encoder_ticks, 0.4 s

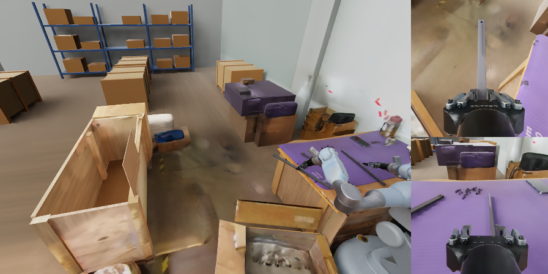R joints -127 -43 70 139 108 31 77, 477 -186 713, 87 -8 -49, -8 -100 1, 54. L joints -24 -7 48 -111 -146 25 -66, 522 432 737, 55 14 -82, 46 -87 16, 21. Camera -421 1371 1718, 83 -18 -53, -22 -98 0
606,1554,2841,3628,3272,2402,2930,54,1780,1970,2594,790,391,2335,1298,21

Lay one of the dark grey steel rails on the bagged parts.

616,1645,2802,3648,3239,2372,2899,55,1830,2108,2643,770,432,2299,1358,0
